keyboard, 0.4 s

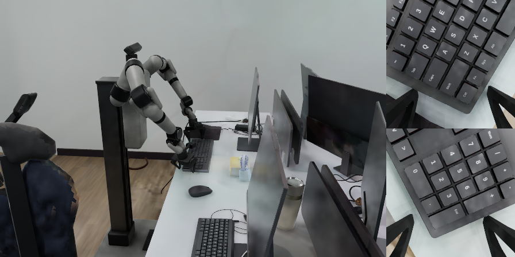R -35 811 1608, 20 93 29, 85 -2 -53, 83. L 18 811 2015, 15 94 -32, -93 2 -38, 83. Camera 822, 0 34 94, 100 0 0

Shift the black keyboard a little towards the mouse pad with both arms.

R> a2 r21 s1 x8 L> d2 r24 s2 x8
